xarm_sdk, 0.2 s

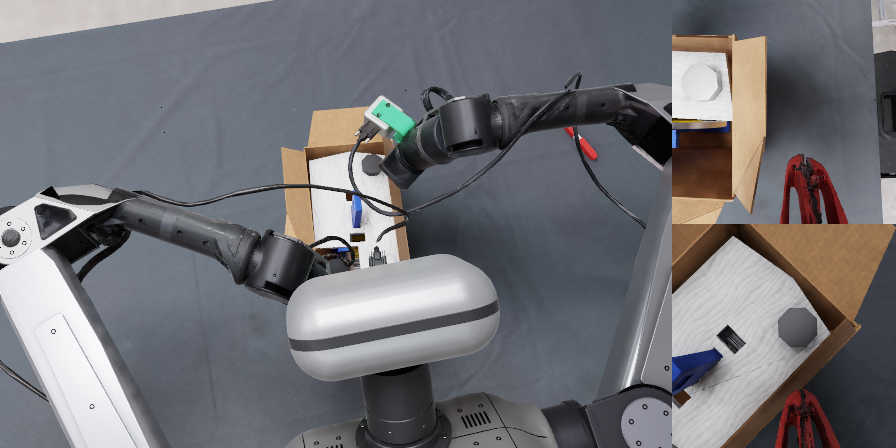R 448 -120 252, 32 24 -91, 61 -79 1, 0. L 236 -2 263, -5 -39 -92, -99 13 0, 0. Camera -26 80 1287, 36 -8 -93, -22 -98 0
right.set_servo_cartesian([447.7, -119.7, 252.1, 179.5, -23.8, 37.8])
right.set_gripper_position(0)
left.set_servo_cartesian([235.7, -2.2, 262.6, -180.0, -23.2, -97.5])
left.set_gripper_position(0)

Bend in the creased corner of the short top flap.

right.set_servo_cartesian([447.6, -117.3, 251.1, 179.4, -23.9, 38.1])
left.set_servo_cartesian([234.5, 11.8, 246.7, -180.5, -22.8, -96.5])
